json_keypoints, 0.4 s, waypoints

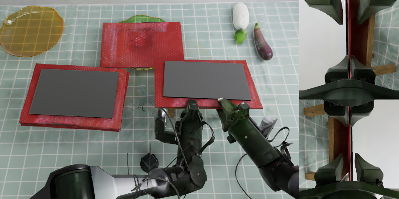R 308 -182 143, 88 41 -25, 28 -1 96, 24. L 310 -98 144, 95 -13 -27, -27 1 -96, 3. Camera -8 1 813, 45 2 -89, 1 -100 -2
{"right": {"points": [203.0, -231.9, 173.0, 301.9, -182.2, 121.7, 314.2, -182.7, 163.5]}, "left": {"points": [195.7, -82.5, 177.1, 306.8, -98.2, 133.2, 313.2, -98.4, 155.5]}}

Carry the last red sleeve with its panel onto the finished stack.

{"right": {"points": [204.0, -230.5, 175.0, 307.0, -182.0, 135.8, 312.5, -182.1, 155.1]}, "left": {"points": [196.0, -82.5, 180.6, 308.1, -99.4, 140.0, 313.3, -99.4, 159.3]}}
